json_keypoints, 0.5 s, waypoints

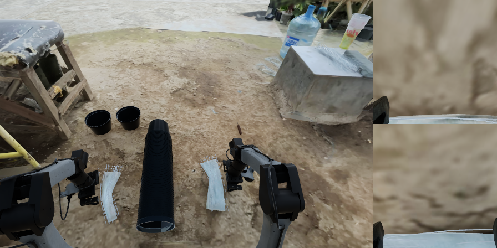R 369 -264 29, 3 13 -99, -100 -1 -4, 98. L 305 354 19, 4 -12 -99, 96 28 1, 97. Camera -73 -35 861, 70 -2 -71, -1 -100 3
{"right": {"points": [364.7, -279.4, 148.1, 427.5, -263.3, 31.3, 309.8, -264.5, 27.1]}, "left": {"points": [300.2, 367.6, 138.5, 361.2, 370.5, 19.7, 248.7, 337.1, 19.1]}}

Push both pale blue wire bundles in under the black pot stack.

{"right": {"points": [361.5, -278.9, 128.2, 419.8, -262.8, 8.9, 301.6, -265.0, 9.4]}, "left": {"points": [299.9, 368.3, 130.4, 359.4, 370.1, 10.8, 246.5, 336.7, 12.0]}}
